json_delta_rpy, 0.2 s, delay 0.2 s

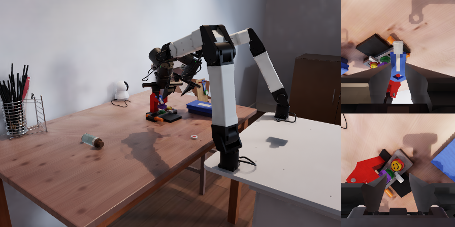R 462 -79 113, 38 24 -89, -73 -52 -45, 41. L 404 140 148, 39 -31 -87, 64 77 1, 19. Camera -343 1109 502, 55 -77 -33, -81 -58 1

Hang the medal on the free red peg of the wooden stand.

{"right": {"position": {"x": 3.7, "y": 8.3, "z": -4.0}, "rotation": {"roll": 3.7, "pitch": 5.1, "yaw": -4.6}}, "left": {"grip": 0.00}}
